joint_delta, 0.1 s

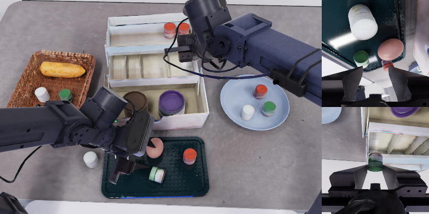R joints 34 100 86 -33 16 17, 420 -67 200, 67 16 -73, -22 98 1, 32. L joints -43 83 39 -16 27 63, 186 39 68, 2 -64 -76, 93 -26 24, 46. Camera -102 -8 715, 56 3 -83, 4 -100 0

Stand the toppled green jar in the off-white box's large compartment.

R500500502497508504487 L494490485507519507501
